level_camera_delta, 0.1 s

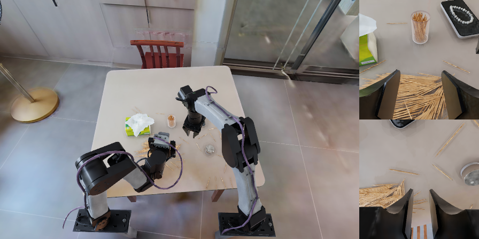R 61 799 466, 6 99 12, 91 -1 -42, 24. L -59 803 431, 17 14 98, 99 -1 -17, 62. Camera 869, 0 82 57, 100 -1 0

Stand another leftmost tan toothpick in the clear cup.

R490506506502452500501 L496506494497499503499
